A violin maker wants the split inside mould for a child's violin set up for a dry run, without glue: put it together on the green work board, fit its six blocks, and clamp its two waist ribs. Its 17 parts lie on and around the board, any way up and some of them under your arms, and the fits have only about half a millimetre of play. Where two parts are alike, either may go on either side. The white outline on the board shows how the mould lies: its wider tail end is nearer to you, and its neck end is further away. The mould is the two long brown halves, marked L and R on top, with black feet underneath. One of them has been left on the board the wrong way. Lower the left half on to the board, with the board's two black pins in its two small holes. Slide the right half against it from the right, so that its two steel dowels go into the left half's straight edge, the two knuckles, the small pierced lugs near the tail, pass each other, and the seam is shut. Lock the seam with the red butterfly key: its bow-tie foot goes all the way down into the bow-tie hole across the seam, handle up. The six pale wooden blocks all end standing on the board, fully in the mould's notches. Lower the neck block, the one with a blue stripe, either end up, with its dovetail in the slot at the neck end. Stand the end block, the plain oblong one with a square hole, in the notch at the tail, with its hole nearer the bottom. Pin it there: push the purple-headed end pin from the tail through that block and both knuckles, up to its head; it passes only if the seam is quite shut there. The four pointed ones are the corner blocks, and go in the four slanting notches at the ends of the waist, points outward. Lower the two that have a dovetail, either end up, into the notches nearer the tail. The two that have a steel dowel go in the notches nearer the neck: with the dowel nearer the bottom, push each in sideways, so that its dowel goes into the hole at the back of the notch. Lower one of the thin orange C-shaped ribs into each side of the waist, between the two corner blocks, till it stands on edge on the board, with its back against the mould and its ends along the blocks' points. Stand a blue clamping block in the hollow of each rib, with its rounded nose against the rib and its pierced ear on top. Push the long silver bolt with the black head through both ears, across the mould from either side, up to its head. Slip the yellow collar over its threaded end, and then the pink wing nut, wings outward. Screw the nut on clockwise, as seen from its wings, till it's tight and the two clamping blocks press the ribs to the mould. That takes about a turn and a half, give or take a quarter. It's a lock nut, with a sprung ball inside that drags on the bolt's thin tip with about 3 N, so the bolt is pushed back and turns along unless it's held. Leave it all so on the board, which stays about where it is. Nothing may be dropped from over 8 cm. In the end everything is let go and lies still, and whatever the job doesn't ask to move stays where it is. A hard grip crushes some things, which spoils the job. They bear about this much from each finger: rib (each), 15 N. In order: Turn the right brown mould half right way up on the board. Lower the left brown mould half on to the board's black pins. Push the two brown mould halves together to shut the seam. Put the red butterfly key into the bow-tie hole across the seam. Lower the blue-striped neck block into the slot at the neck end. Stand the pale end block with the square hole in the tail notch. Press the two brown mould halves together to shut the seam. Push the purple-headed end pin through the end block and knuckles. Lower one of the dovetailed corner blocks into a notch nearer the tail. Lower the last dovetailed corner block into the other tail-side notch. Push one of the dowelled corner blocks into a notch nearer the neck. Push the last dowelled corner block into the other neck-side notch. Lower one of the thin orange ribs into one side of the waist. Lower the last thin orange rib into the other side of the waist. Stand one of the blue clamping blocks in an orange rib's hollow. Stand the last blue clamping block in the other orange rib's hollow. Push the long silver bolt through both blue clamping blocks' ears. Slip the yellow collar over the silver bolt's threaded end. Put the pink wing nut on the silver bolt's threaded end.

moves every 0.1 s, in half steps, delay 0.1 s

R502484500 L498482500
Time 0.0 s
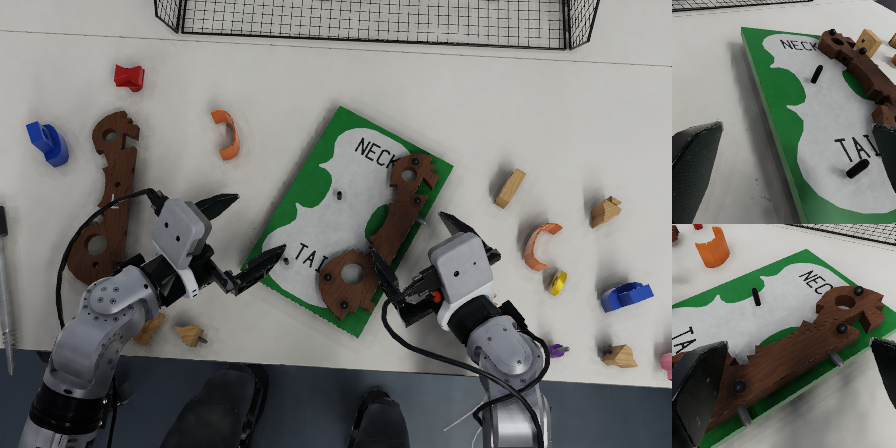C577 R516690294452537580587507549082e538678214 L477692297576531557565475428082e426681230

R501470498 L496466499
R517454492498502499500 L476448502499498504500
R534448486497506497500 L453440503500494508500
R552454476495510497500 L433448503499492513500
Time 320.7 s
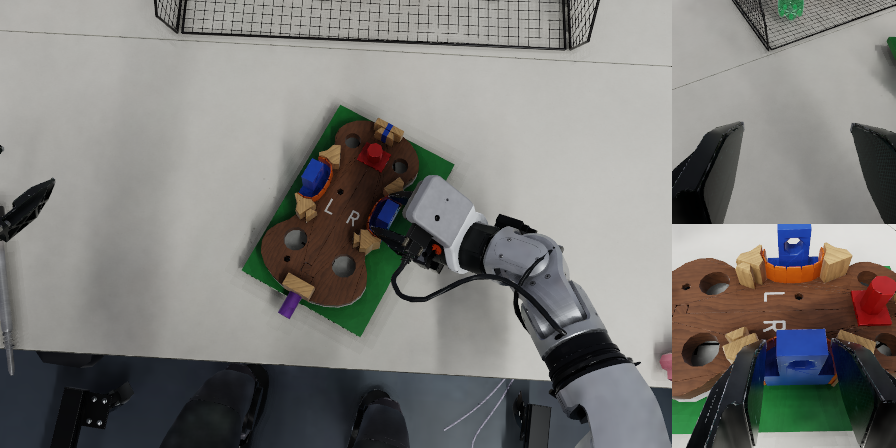C577 R510689299425550543550501586037e554647237 L423666305545551574585500448051e401650230

R534462480500504500500 L466536494470472505489
R544456475500508500500 L463538492468468503500
R557458470500520502522 L465542490468468503500
R560464468499528504522 L465542490470470503500
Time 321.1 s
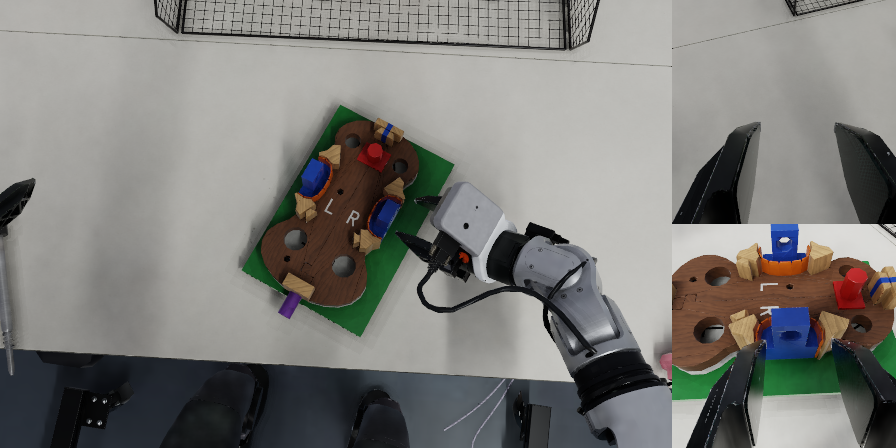C577 R518683295428551547555499584046e557643231 L416671304530564570593496464040e401649232

R544476475499524504514 L477532491478480501500
R542474478501526504500 L477532491478480501500
R552476476501530504500 L473532490474478504500
R553478480500528502500 L477528491478480503500
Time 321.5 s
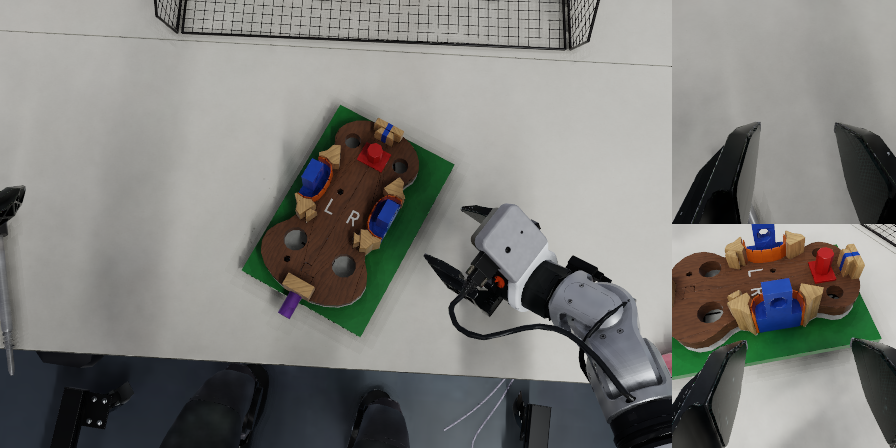C577 R529680290438552559569500573060e560637222 L412676304520574565597493478040e402648235

R547474481503526503500 L477532489476480503500
R556474477503530503500 L475536489474478502500
R553478480501528504500 L479532488478482501500
R551478480501528504500 L474534487476480503500e501478514
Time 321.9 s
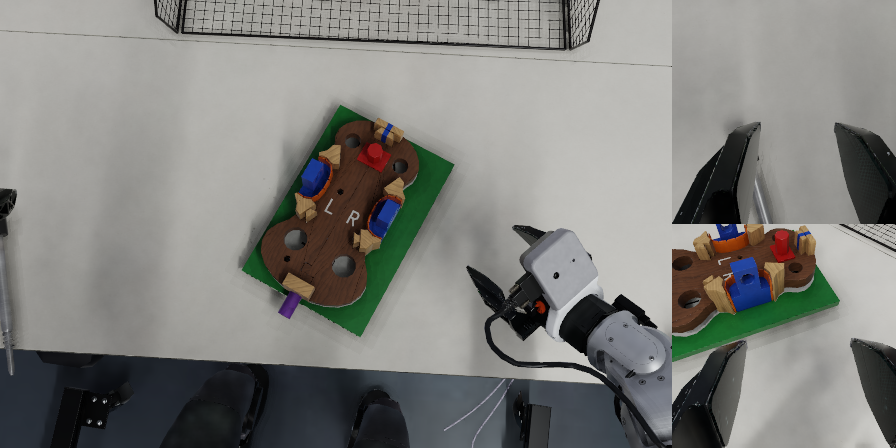C577 R538676286448551569580500560060e561631213 L407681303511582557599493491040e402647238

R558478476501532504500 L473534488474476504500e502474518
R556482477500530502500 L480528492480480501500
R554482475501530504500 L481532490479480499500
R563482471500532502500 L475534489476478503500
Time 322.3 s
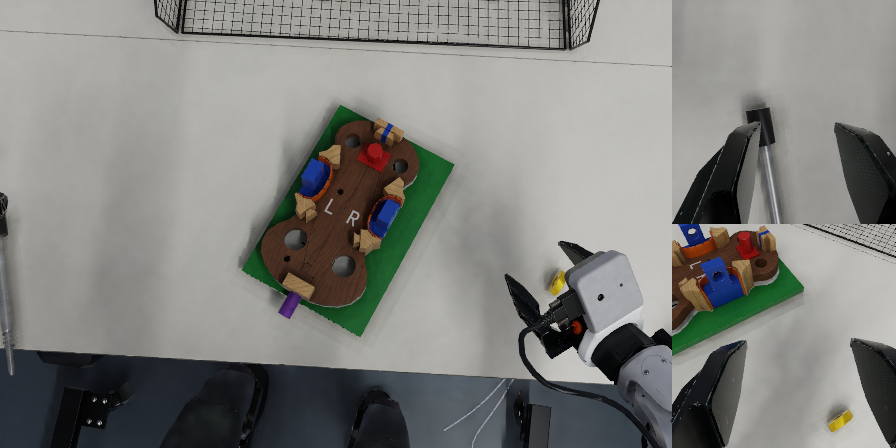C577 R546672282459550576588501547060e559625208 L403686302503588547600495504040e403644242

R560484474500530500500 L479528490478480503500
R554488477500528502500 L476534483474480504500e510482524
R552490478499528502500 L477534483476482502500e510482524
R558490474499528502500 L476530487478482503500
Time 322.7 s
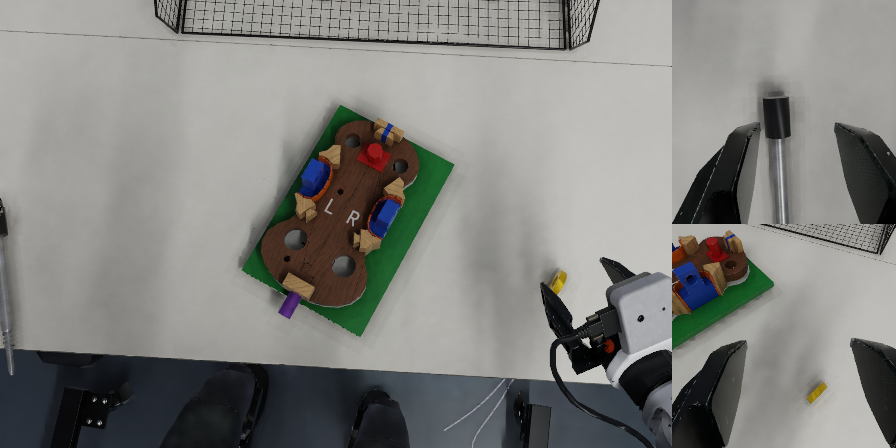C577 R555669279470549582594500534060e558621204 L400689302496592538599498514040e405644246

R543494480499522502500 L483528488482486502500
R537498481499518502500 L489520486488492503500
R535498484498516500500 L489512488493496504500
R533498484496516501500 L497504495
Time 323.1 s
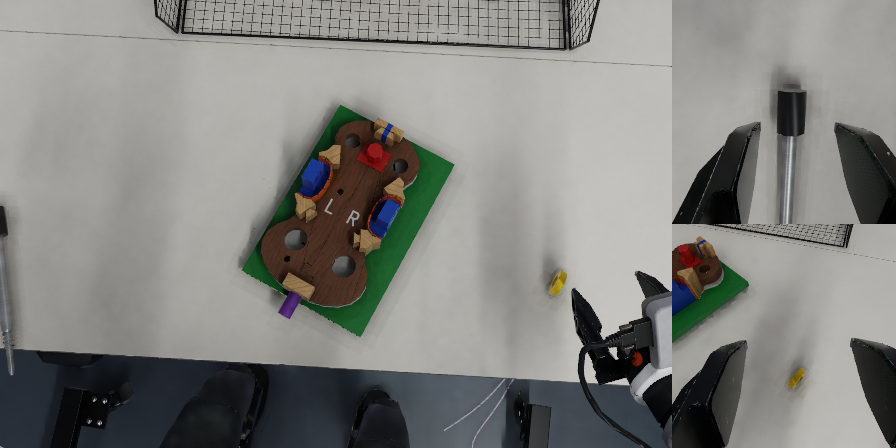C577 R561667276479548585597501523060e556618202 L397693300493595529598501522040e406642249

R531498485496514499500 Le500486500
R531500485496514499500 Le500486500
R529502485496512499500 L504500501
R529502485496512501500 L504502501
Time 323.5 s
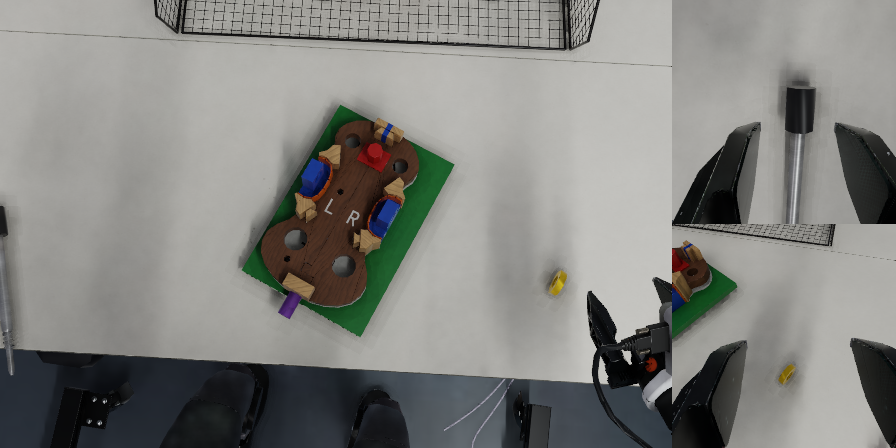C577 R564666275484548586598501518060e555617201 L397693300493595529598501522040e406641249

R527502485496512501500
R524504486498510499500
R518506488498508499500
R514506491498506499500
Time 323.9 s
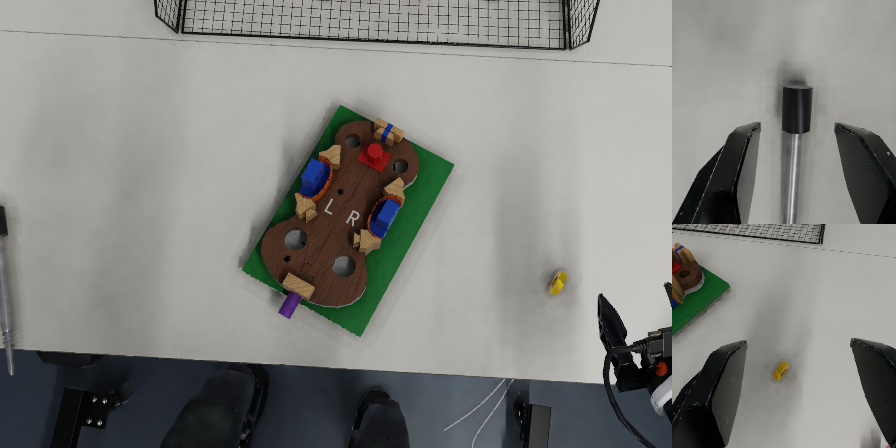C577 R566666274486548586599502515060e555616201 L397693300493595529598501521040e406641249

R512504491496506499500
R512504491496506499500
R513506493496506499500
R509504496
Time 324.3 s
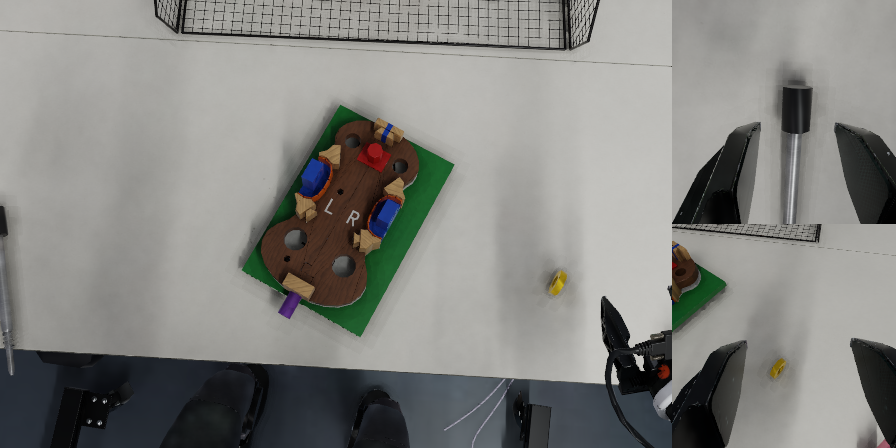C577 R567666273487549586599501514060e554616201 L397693300493595529598501522040e406641249

R505504497
R503502497
hold
hold
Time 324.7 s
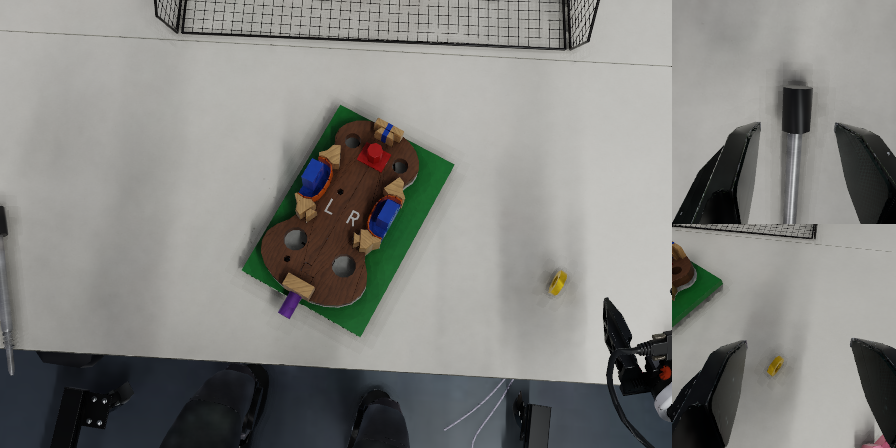C577 R568666273489550586599501513060e554616201 L397693300493595530598501522040e406642249

hold
L501516504500502500500
L502530508500504500500
L500540510
L496540507497504503500
L495532505
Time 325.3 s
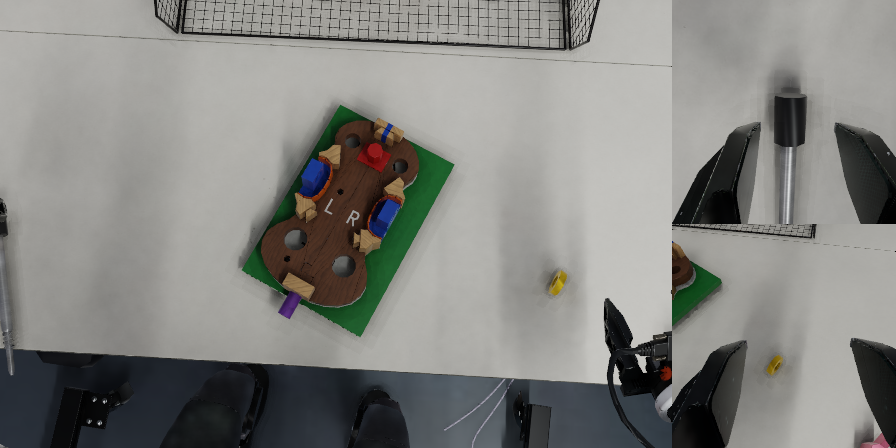C577 R568666273489550586599501512060e554616201 L399697302495595530598499520040e407643250

L492528502
L494526499
L496522501
L496520501
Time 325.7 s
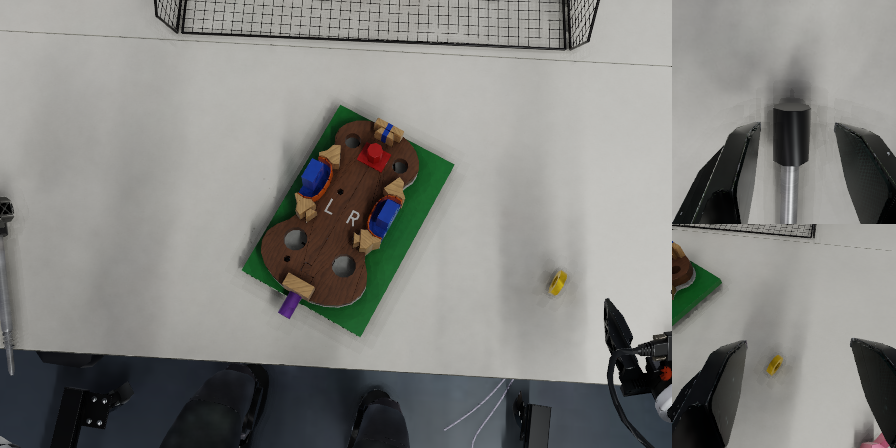C577 R568666273489550586599501512060e554616201 L398701303494595530598500519040e408645252

L496518501
L497520503
L498516500
L498512499499500502469
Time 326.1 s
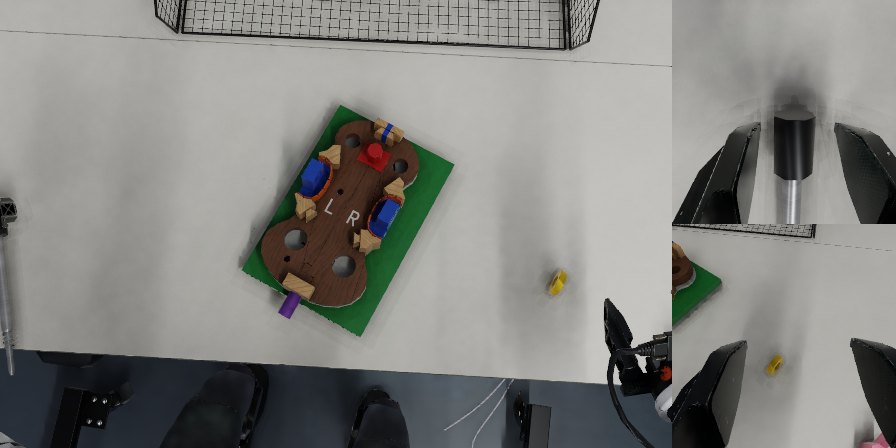C577 R568666273489550586599501512060e554616201 L398703303494595530598500519040e409646253

L498506499500500502469
L500506498500502502482
L501504498500502500489
L501504498498502500489
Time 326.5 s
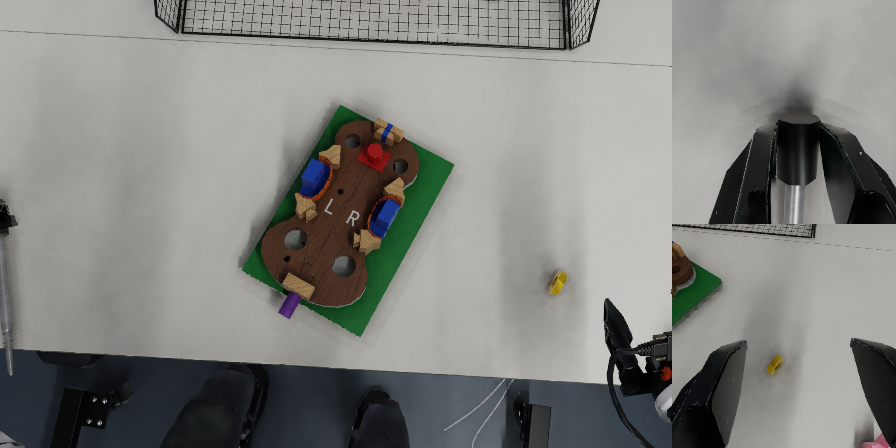C577 R568666273489550586599501512060e554616201 L398704304494595531598500519021e409647253

L501504498498500500489
L501506496
L501504498
L501504498
